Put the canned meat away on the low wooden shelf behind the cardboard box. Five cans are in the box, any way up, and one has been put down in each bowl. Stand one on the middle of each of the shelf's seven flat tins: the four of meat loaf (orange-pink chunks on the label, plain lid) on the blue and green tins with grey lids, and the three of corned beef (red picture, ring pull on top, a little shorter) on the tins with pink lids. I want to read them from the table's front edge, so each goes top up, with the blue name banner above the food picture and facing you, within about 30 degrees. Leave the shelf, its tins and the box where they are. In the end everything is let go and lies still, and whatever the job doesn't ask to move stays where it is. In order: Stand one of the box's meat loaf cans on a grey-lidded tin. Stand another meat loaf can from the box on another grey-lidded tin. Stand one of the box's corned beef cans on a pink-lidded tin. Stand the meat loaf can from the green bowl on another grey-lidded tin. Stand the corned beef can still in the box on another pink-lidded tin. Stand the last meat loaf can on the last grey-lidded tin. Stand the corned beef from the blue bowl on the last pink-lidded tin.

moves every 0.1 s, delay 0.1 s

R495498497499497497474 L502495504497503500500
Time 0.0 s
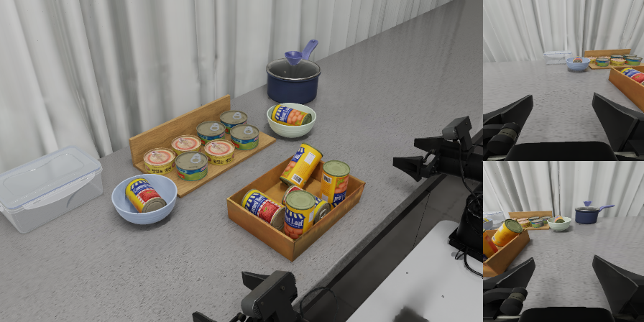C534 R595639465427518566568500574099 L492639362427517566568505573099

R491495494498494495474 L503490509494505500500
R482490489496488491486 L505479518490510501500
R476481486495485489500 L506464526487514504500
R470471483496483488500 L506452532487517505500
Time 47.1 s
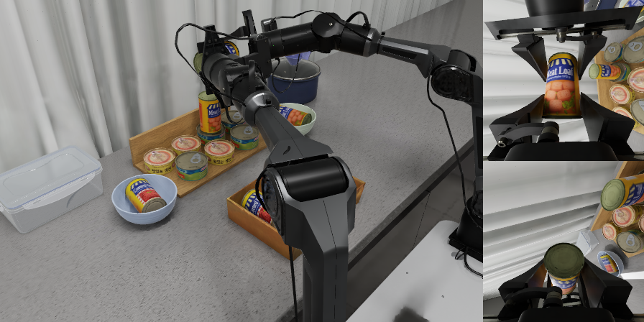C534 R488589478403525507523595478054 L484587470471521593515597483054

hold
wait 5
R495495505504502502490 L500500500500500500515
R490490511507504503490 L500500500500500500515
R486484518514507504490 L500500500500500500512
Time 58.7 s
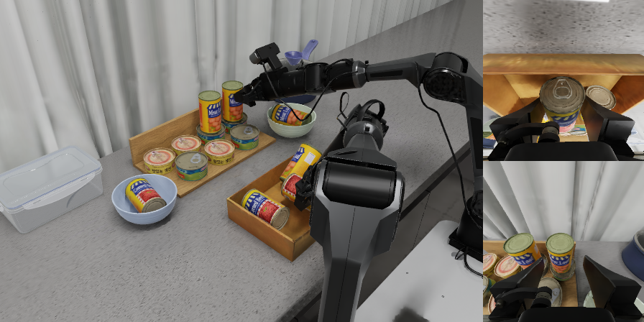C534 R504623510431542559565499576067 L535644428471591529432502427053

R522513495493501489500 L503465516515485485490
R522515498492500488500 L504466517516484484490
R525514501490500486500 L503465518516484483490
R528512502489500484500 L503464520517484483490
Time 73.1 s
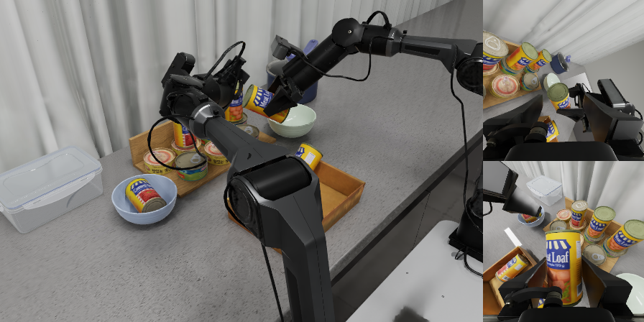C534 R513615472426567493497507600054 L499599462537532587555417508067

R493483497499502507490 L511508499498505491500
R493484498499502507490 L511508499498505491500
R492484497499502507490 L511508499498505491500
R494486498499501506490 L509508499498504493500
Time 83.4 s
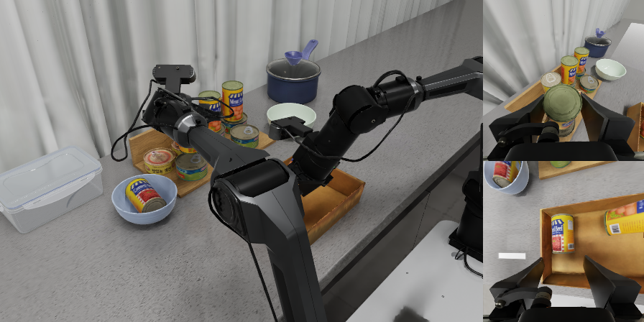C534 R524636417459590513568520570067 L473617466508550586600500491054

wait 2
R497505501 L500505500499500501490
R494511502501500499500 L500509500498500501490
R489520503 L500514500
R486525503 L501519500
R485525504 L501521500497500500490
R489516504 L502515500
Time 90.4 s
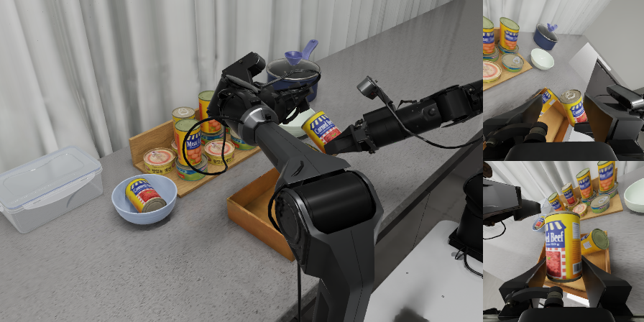C534 R545619437415549518543547577053 L526602442548545575580441485067

R504486503503496509490 L526500496496504488500
R500490500503496506490 L518503498497503491500
R499492499502497504490 L516503499497503492500
R499493499502497504490 L515503499497503493500
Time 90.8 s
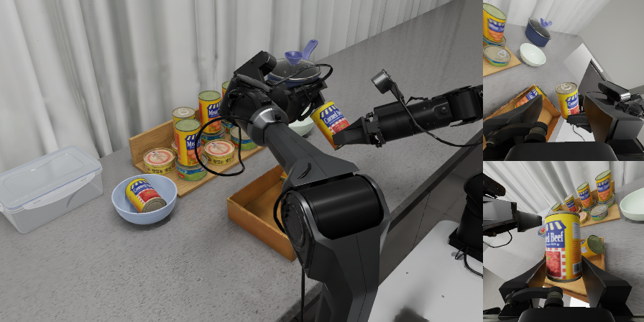C534 R548616440410541518538549578053 L533599441552542574574435484067

R499493499503497504490 L515503499497503492500
R499493499503497504490 L515503499497503492500
R498493499502497504490 L515503499497503493500
R499493499502498504490 L515504499497503493500
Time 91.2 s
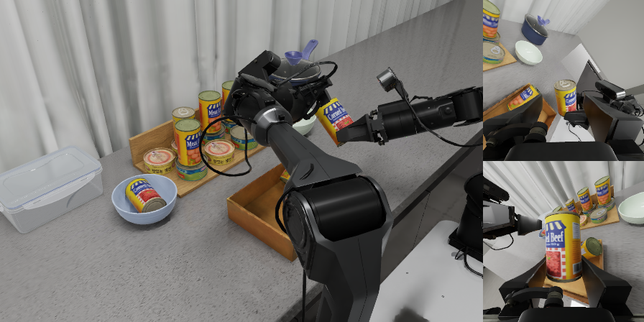C534 R550614441409537518536550579053 L535598440554541573572432484067

R498494498502498503490 L514504499497503493500
R497496498501498502490 L511505500497503494500
R495497497 L508505501498503495500
R495498496 L507506501498502495500
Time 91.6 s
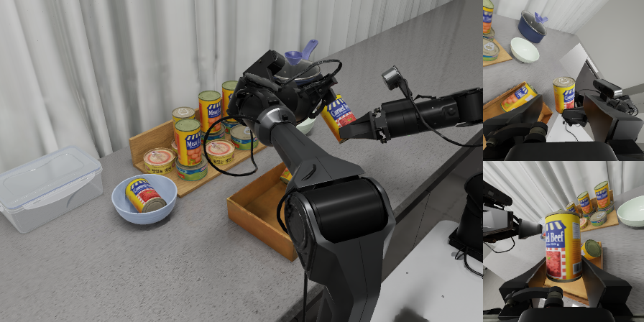C534 R551613442408534519535550579053 L538598440556540572570430484067

R495498496 L506506501498502496500
R495498496 L506506501498503496500
R495499496 L506506502498502496500
R495499497 L506507501498502497500
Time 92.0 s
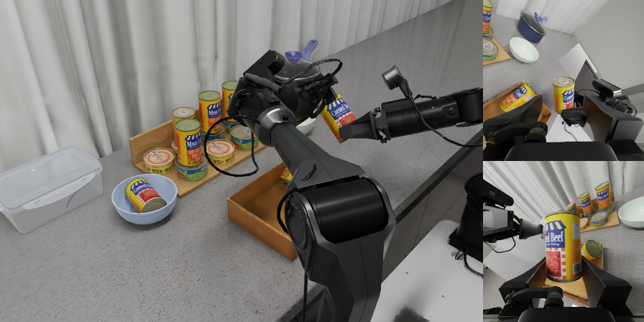C534 R551613441408534518534550580053 L538597440557539572569430484067

R496499498 L504507502498502498500
R497499499 L502505501
L500503501
hold
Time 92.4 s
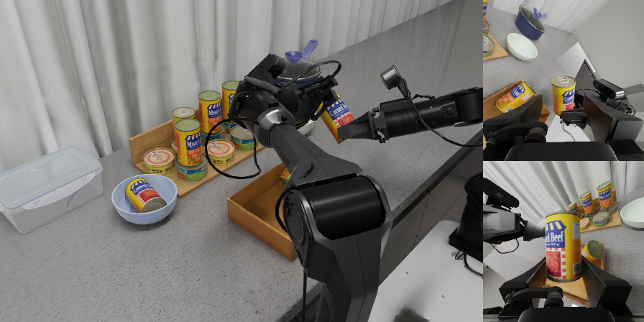C534 R550613441407534517533550580053 L539599440558539571567428485067

hold
hold
L502501504502502498500
L504503507504503496500
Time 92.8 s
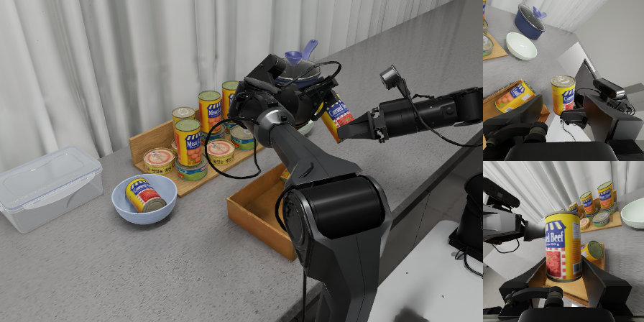C534 R549613441407534517533549581053 L539599440559539571567428484067

L509505513504504496500
L512507516503503496500
L514507516502502497500
L509503512
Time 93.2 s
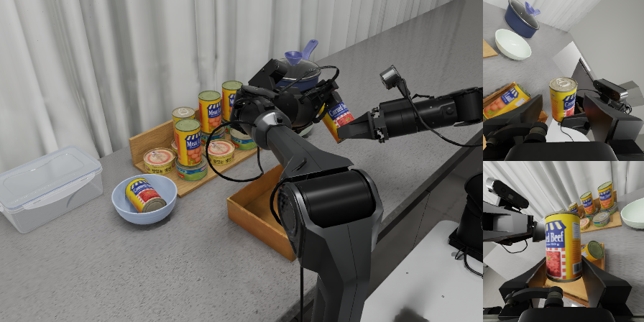C534 R549613441407534517533549581053 L543602444564534569563425479067

L507500510
L507498509
L508497508
L507496507
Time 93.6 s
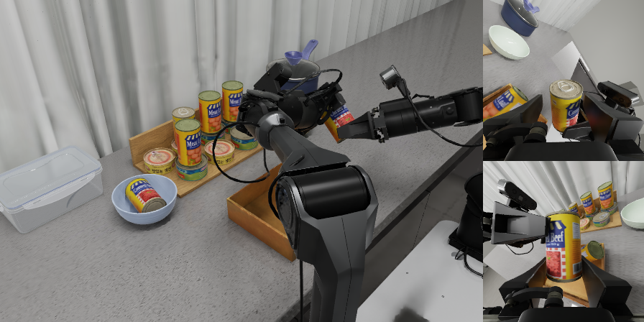C534 R549613441407534517533549581053 L545605448564534569562424479067

L506495507
L506495506
L506495506
L504494505
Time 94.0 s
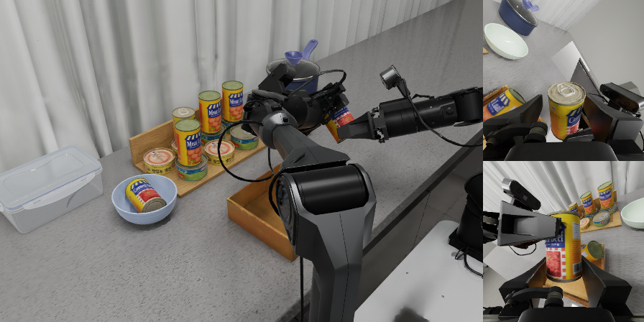C534 R549613441407534517533549581053 L547606450564534569562424480067

L502493503
L501492501
L501492500
L501492500
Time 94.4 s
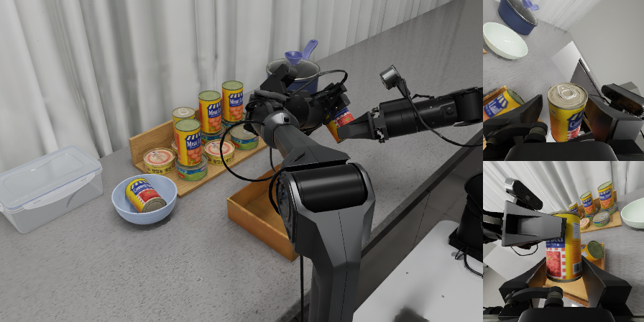C534 R549613441407534517533549581053 L548606451564534569562424480067

L501492500
L501493500
L500494499
L500496499
L500496499
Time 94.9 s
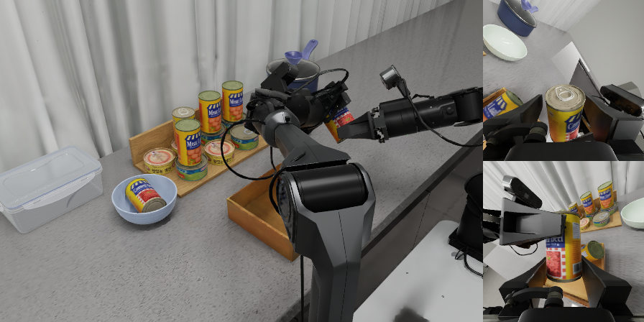C534 R549613441407534517533549581053 L548605451564533569562425479067

L500497499
hold
hold
hold
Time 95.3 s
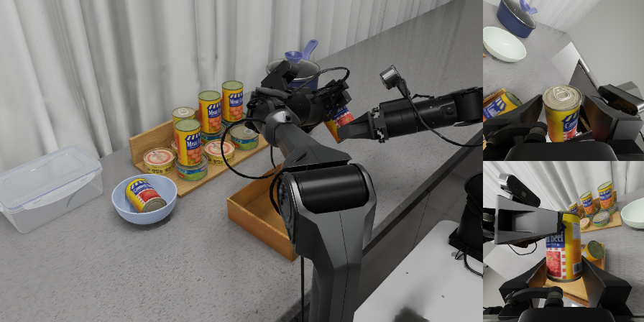C534 R549613441407534517533549581053 L548604451564533570562425478067

hold
L500501500500500500460
L500501500500500500460
L499501500500500500460
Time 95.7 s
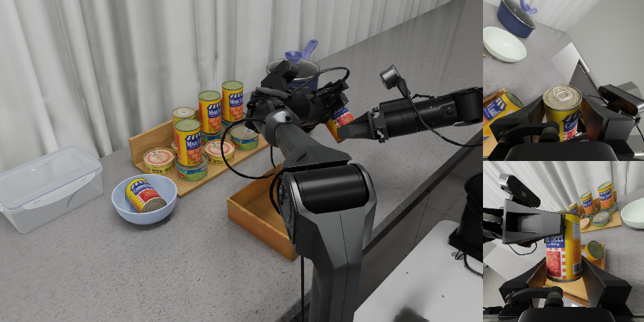C534 R549613441407534517533549581053 L548604451564533570562425478053

L500501500500500500460
L500501500500500500460
hold
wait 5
R500500500500500500515 L489496504502499502490
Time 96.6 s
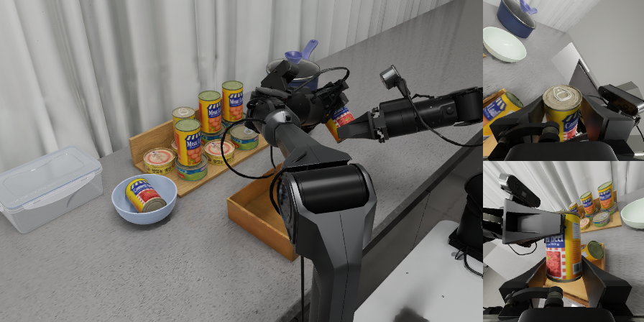C534 R549613441407534517533549581053 L548604451564533570562425478053

R500500500500500500515 L477492508504498503490
R500500500500500500512 L467487513507497505490
R501504501 L460483515508497506490
R501505501 L460481515509497507490
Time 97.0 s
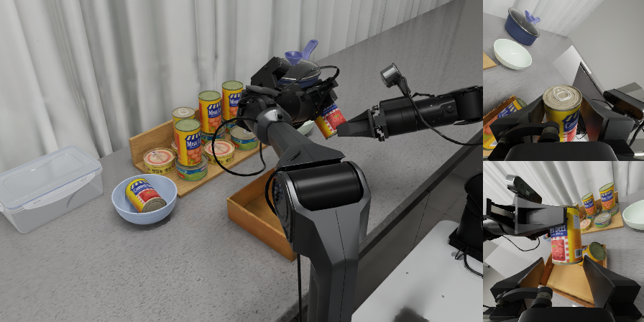C534 R549611441407533517532550581066 L541603454561532573566428477053

R501504501 L472485510506499505490
R505503500 L472487510506498505490
R508502499 L468488512507497506490
R511500499501501499500 L463487515508496507490
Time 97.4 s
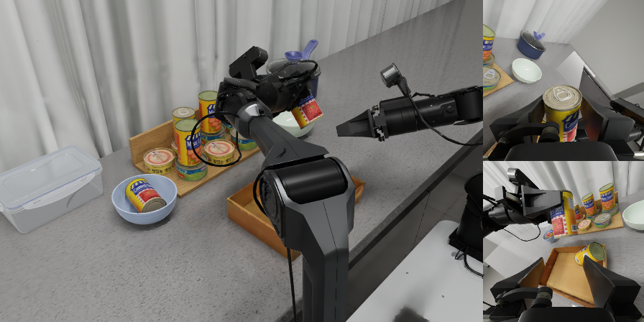C534 R549611440407533516532550581066 L530600459556530577571434474053

R510500501 L470488511507496506490
R514499501 L469487511507495506490
R519498500501502498500 L467485513509494507490
R522497500501503498500 L461483516510493508490
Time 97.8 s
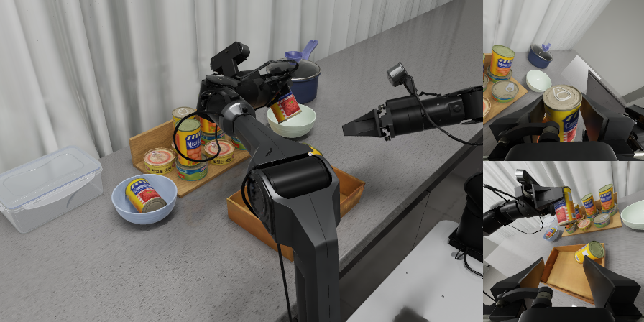C534 R552610439407532517532549581066 L520599464551528581576441473053

R517499501501502498500 L468484512508494506490
R514495506499505497500 L465483512509493506490
R513491508496506497500 L462481512510492507490
R514486510495508497500 L457479514512491508490
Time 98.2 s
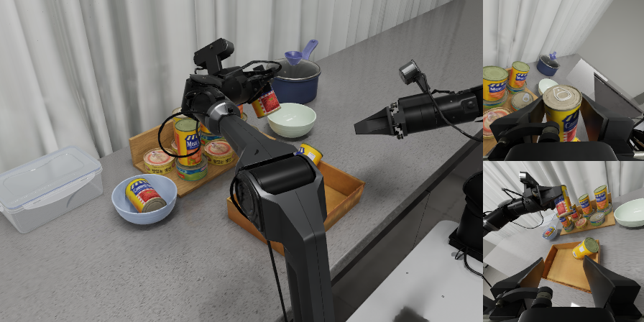C534 R558609439408535519535549580066 L510598469545526585582449472053

R511488508497506498500 L465479510510492506490
R505488510496507497500 L464478507510492507490
R500487511494509496500 L462476506511491508490
R497485513493510496500 L457473507513490509490
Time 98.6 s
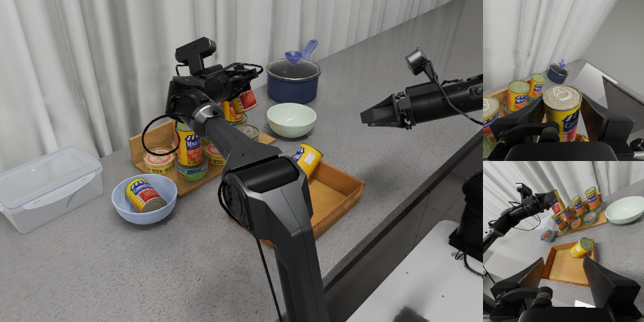C534 R561604442411538523542554573066 L498598473537522590587458474053

R496491511495508496500 L464474504511491507490
R494494511495508495500 L463474501511492507490
R493493511494509495500 L461472499511492508490
R492491512493510495500 L456470498512491510490
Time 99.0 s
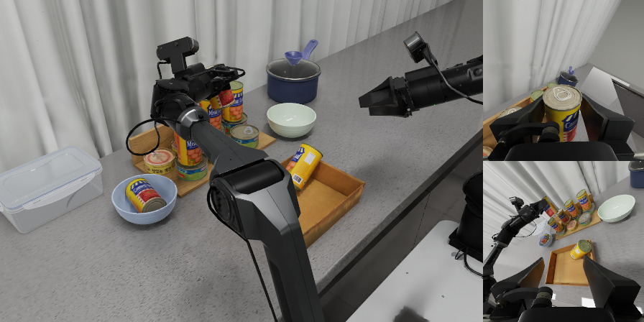C534 R561599445414543528551559562066 L486597476529518594592467477053

R494494509495508496500 L464471496510492508490
R493495510495508496500 L464472493510492508490
R492495511494509496500 L462472490511493509490
R491493513492511496500 L457472489512492510490
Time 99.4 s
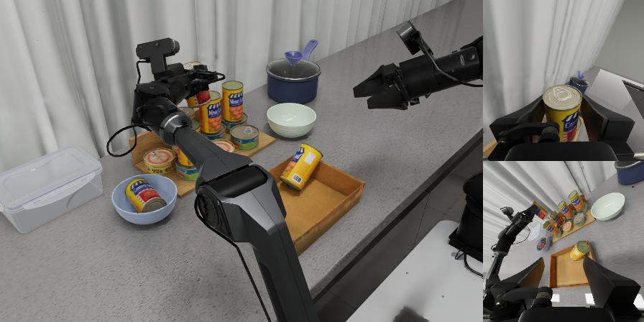C534 R559597448419550532559562552066 L474596477522513597595477481053

R493495510494508497500 L466472489510494508490
R493497511494509497500 L470483489508496509490
R492499512493510497500 L471492489506497510490
R492498515491512497500 L470499489505499512490
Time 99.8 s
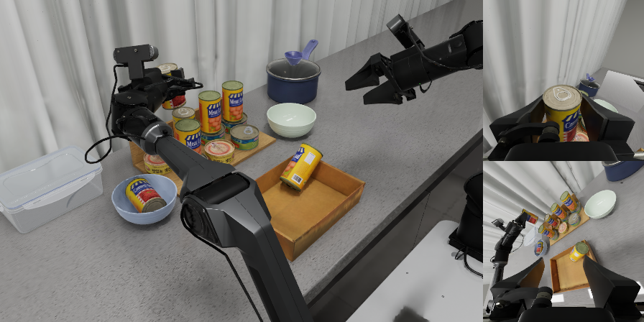C534 R557596451425556536567563540066 L461597475515509598598486486053

R494499511494508497500 L479492490505499509490
R494503511494508497500 L489498492503501507490
R492505512493509497500 L497503494502504507490
R490507515492511497500 L501510495501506507490
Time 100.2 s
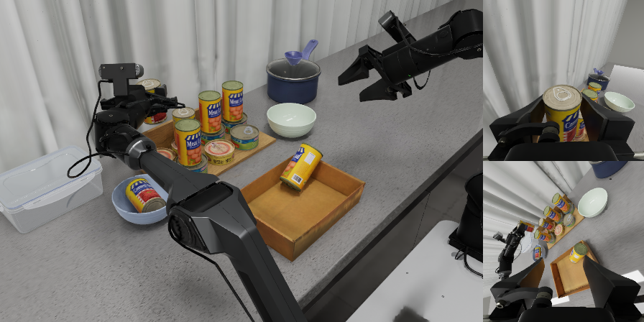C534 R555596454432562538573563527066 L452606474513510599599494487053

R492505511494508498500 L503505495501505505490
R490513514491510497500 L503505495501505504490
R487520518488513495500 L505506495501505504490
R484529520485515494500 L506497495501504503490
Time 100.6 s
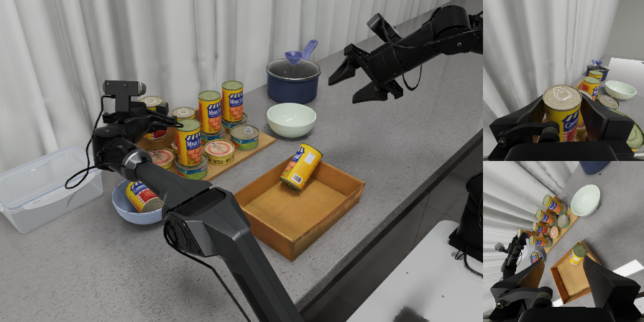C534 R551599458439569539577562513066 L452617475518514597598498482053

R483533519484515494500 L506488494502503502490
R485531514486512496500 L505478494503502501490
R488526510488510497500 L506474494504502501490
R490522506489509498500 L506474494504502501490
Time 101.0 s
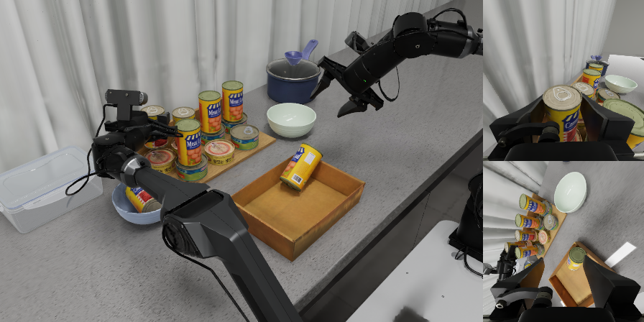C534 R546611464451580536583555490066 L452621475520516597598499480053

R489520504490509499500 L505474494504502501490
R490520500489509499500 L505475494504502501490
R490521497489509498500 L503480496503501501490
R492519490488509498500 L502486498
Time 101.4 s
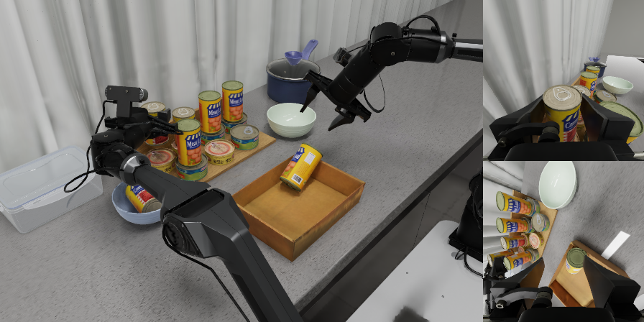C534 R542620465458586531584549476066 L453618474522514597598500478053

R495516486488509498500 L500493499
R500509487491507499500
R504504485492505499500
R506500483493504498500 L499502501
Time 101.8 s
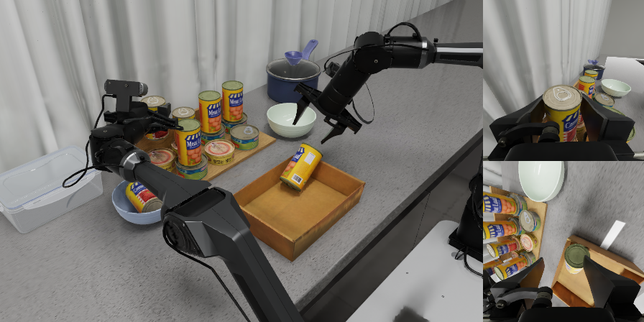C534 R539626462463590525582544463066 L454615473522513597598501478053

R507499483493504498500 L499502501
R507499484494504498500 L499502501
R507499488495503499500 L499503501
R507498489496503499500 L499503501
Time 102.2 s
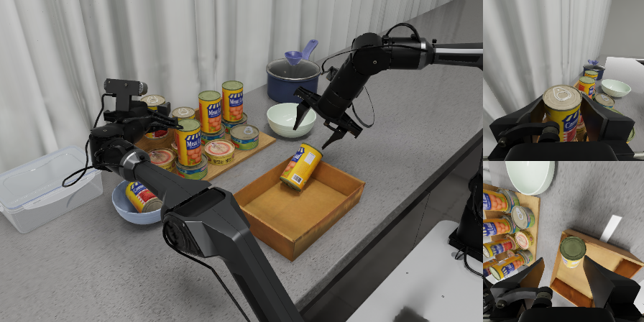C534 R539627458465591521581541458066 L454614473522513597598501478053

R508497489496503499500 L500503501
R509497488496503498500 L500503500
R509497487496502498500 L500502500
R508497490497502499500 L500502500
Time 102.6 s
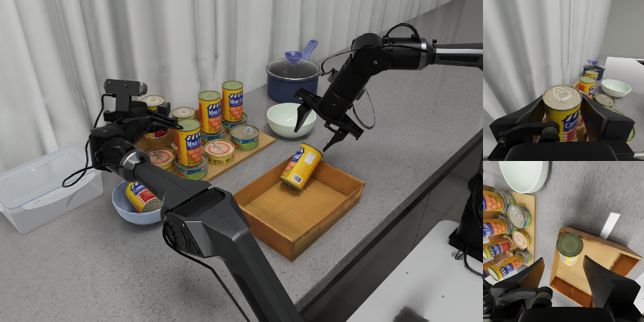C534 R539627456467592520580539455066 L454614473522513597598501478053

R508497493 L500502500
R507497495
R507497495 L500502500
R508497496
